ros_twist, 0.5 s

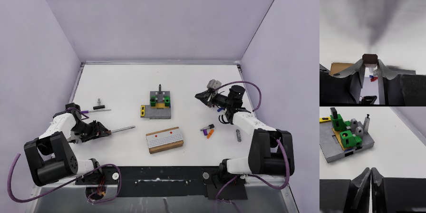R 366 -194 163, 55 81 -19, 83 -52 21, 0. L 208 291 45, 7 -32 -95, 96 28 -2, 24. Camera -109 13 853, 51 -1 -86, -1 -100 1

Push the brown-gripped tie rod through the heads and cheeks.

right_twist: {linear: {x: 0.032, y: 0.172, z: -0.148}, angular: {x: -0.32, y: -0.70, z: 0.65}}
right_gripper: {position: 0.000}
left_twist: {linear: {x: 0.237, y: 0.002, z: 0.039}, angular: {x: 0.00, y: -0.01, z: -0.32}}
left_gripper: {position: 0.000}
